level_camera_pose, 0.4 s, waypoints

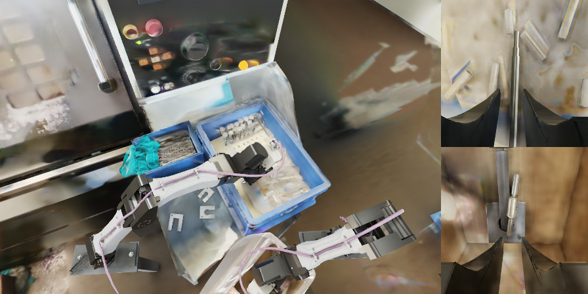R 190 1008 35, -15 97 -18, -69 2 72, 20. L 133 874 348, 60 73 33, 46 2 -89, 25. Camera 1068, 0 89 46, 100 0 0
R547752259485597482431502572020 L533719337560573533546502411025

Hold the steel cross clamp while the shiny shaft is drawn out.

R543737257482597481430501572021 L532709336559574531546501411030
